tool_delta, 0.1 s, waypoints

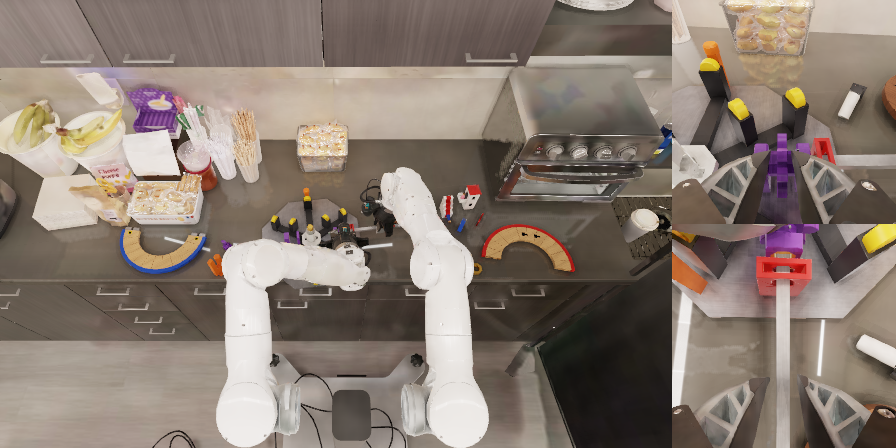R 128 1179 698, -19 98 8, -12 -10 99, 21. L 10 1166 677, -10 57 81, 99 1 12, 18. Camera 1234, 0 86 51, 100 1 0

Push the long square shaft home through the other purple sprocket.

R499500498500500500501 L501500500500500500502
